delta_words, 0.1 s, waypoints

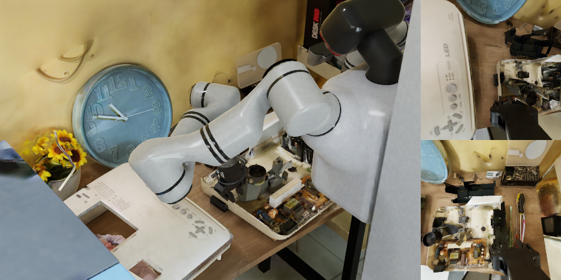R 294 1012 1375, -18 98 10, 74 7 67, 64. L 55 1034 1169, 16 96 24, 72 -28 64, 22. Camera 1116, 0 60 80, 100 0 0

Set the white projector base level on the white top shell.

R right 1 down 3 near 2 tipaway 0 L right 3 down 6 near 3 ccw 1 tipright 1 open 1
